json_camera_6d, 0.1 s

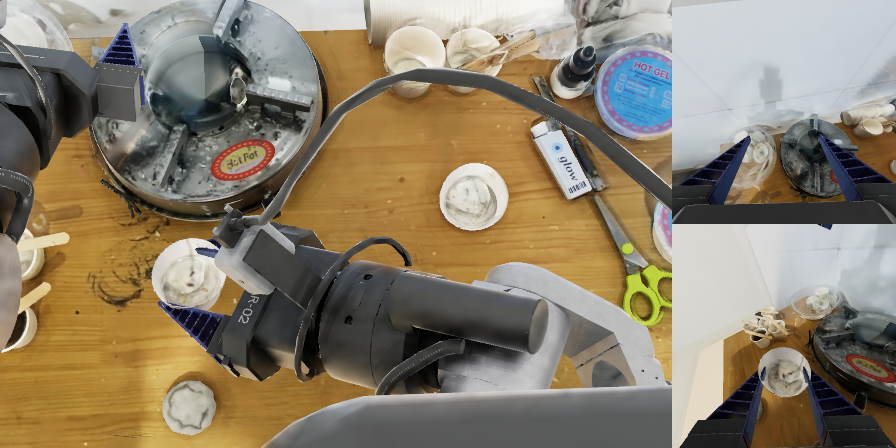R -124 43 774, -87 -18 46, 39 -83 40, 53. L -210 -148 700, 10 -68 73, 99 13 -1, 103. Camera 880, 0 -20 -98
{"right": {"position": [-0.124, 0.043, 0.774], "rotation": [-0.309, -0.525, -0.793, 0.386, -0.831, 0.401], "gripper": 0.053}, "left": {"position": [-0.210, -0.148, 0.700], "rotation": [0.087, -0.722, -0.687, 0.991, 0.130, -0.011], "gripper": 0.103}}

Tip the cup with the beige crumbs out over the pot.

{"right": {"position": [-0.090, 0.048, 0.773], "rotation": [-0.246, -0.620, -0.745, 0.425, -0.759, 0.492], "gripper": 0.046}, "left": {"position": [-0.210, -0.148, 0.700], "rotation": [0.087, -0.722, -0.687, 0.991, 0.130, -0.011], "gripper": 0.103}}
